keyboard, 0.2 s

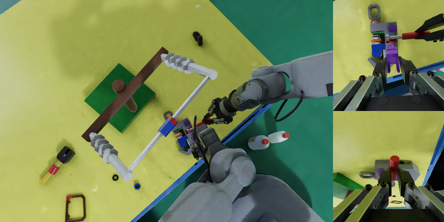R 138 892 132, -44 86 -24, 47 0 -88, 13. L 107 859 60, -13 96 26, 89 0 46, 21. Camera 957, 0 98 19, 100 0 0

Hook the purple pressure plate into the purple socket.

R> f6 s1 x13 L> s1 x21
